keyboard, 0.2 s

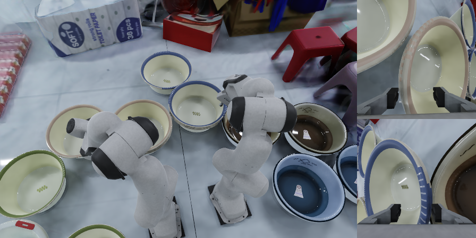R 278 1113 800, -48 86 17, 81 51 -27, 51. L -355 1114 603, 42 86 27, 72 -50 48, 54. Camera 1293, 0 84 54, 100 0 0

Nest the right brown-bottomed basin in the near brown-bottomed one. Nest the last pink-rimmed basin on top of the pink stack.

L> f1 x1
